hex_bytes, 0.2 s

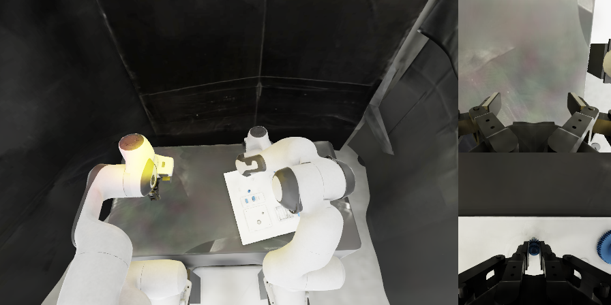R 105 1162 610, 1 100 0, 97 -1 25, 14. L -297 911 400, -2 100 1, 3 1 -100, 85. Camera 1222, -2 85 52, 100 2 0

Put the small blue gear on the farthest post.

8007FB801800800800FFF800800800800800800005
